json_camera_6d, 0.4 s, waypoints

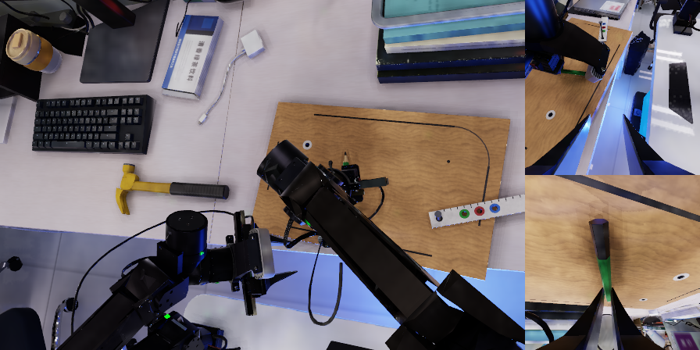R 143 7 826, 40 -14 91, -90 11 42, 10. L 42 140 807, 95 -4 31, 13 95 -30, 46. Camera 830, -42 -23 -88
{"right": {"position": [0.143, 0.007, 0.826], "rotation": [0.152, 0.985, 0.081, -0.903, 0.105, 0.416], "gripper": 0.010}, "left": {"position": [0.042, 0.140, 0.807], "rotation": [0.282, -0.322, -0.904, 0.132, 0.946, -0.296], "gripper": 0.046}}

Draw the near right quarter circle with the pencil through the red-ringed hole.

{"right": {"position": [0.143, 0.012, 0.833], "rotation": [0.153, 0.986, 0.063, -0.907, 0.115, 0.404], "gripper": 0.000}, "left": {"position": [0.042, 0.141, 0.807], "rotation": [0.285, -0.320, -0.904, 0.128, 0.947, -0.295], "gripper": 0.046}}
